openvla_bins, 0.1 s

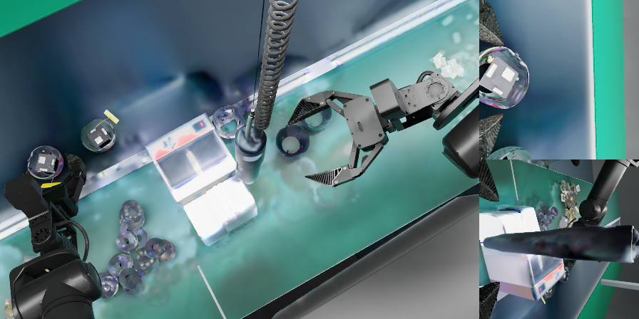R 84 -9 771, -86 34 37, -27 -93 23, 95. L -417 2 964, -36 -64 68, 91 -40 10, 84. Camera 948, 0 -23 -97

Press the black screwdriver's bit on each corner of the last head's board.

128 128 128 128 128 128 255 128 128 128 128 128 128 255
